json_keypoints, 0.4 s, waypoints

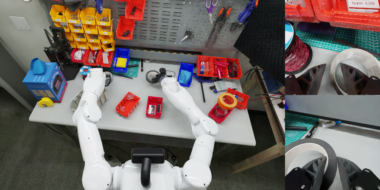R 742 -106 88, 79 14 -59, 18 -98 1, 18. L 761 341 42, 63 16 -76, 14 -99 -8, 27. Camera -100 27 1089, 55 -1 -84, 0 -100 1
{"right": {"points": [647.2, -123.5, 158.8, 738.8, -87.8, 87.4, 745.7, -125.0, 87.6]}, "left": {"points": [685.2, 321.8, 133.0, 764.1, 317.4, 39.7, 757.3, 363.6, 43.6]}}

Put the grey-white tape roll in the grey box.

{"right": {"points": [646.9, -122.4, 158.5, 740.5, -96.4, 87.5, 743.9, -116.1, 87.6]}, "left": {"points": [685.2, 321.0, 132.4, 762.1, 329.7, 40.1, 759.2, 349.4, 41.8]}}
